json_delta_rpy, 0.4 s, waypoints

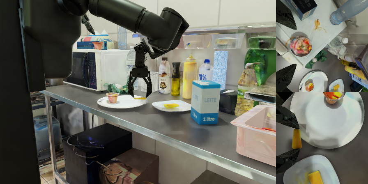R 333 -167 67, 9 10 -99, 67 -74 -1, 60. L 442 376 387, 38 -31 -87, -63 -78 0, 95. Camera -396 -883 327, 69 69 -22, 71 -71 0

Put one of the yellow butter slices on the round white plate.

{"right": {"position": {"x": -57.5, "y": 58.0, "z": -1.0}, "rotation": {"roll": -2.6, "pitch": 2.4, "yaw": -6.3}, "grip": 0.62}, "left": {"position": {"x": 0.0, "y": -0.2, "z": 0.0}, "rotation": {"roll": -0.1, "pitch": 0.0, "yaw": 0.0}}}
